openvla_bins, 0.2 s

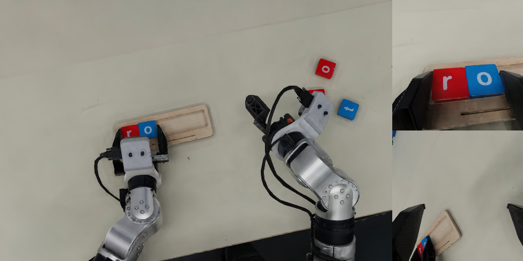R 121 -30 975, -30 -51 81, 65 51 56, 82. L -105 3 1027, -9 -81 58, 100 -9 2, 65. Camera 1013, 0 -24 -97

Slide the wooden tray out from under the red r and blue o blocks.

128 128 128 128 128 128 255 128 128 127 129 128 127 150
